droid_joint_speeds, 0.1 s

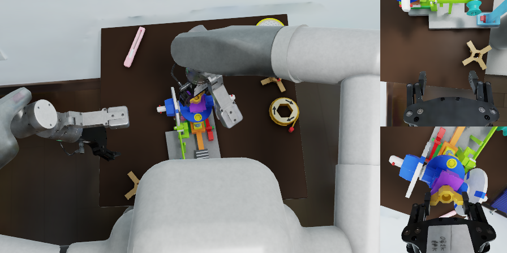R joints 99 6 -128 -78 -28 -47 32, 406 -3 218, 0 3 -100, -59 81 3, 48. L joints -56 73 89 -111 -29 21 -41, 308 201 193, 7 -49 -87, -99 -13 -1, 67. Camera 10 23 1291, 28 -1 -96, -3 -100 0

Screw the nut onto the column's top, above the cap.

[0.05, 0.05, 0.00, -0.10, 1.44, 1.20, 0.83, 0.52, 0.00, 0.00, 0.00, 0.00, 0.00, 0.00, 0.00, 0.02]
